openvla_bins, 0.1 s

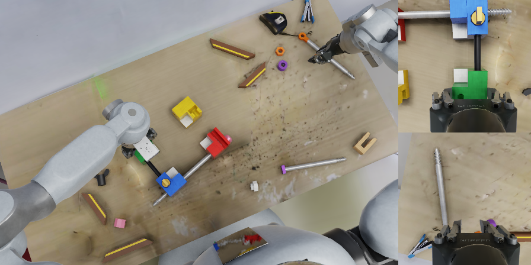R 359 -236 1247, -24 5 97, -70 68 -21, 37. L -172 44 1220, -1 22 98, -76 63 -15, 66. Camera 1239, 0 -22 -98

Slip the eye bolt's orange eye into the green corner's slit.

134 123 130 129 129 128 96 128 127 128 128 128 128 63
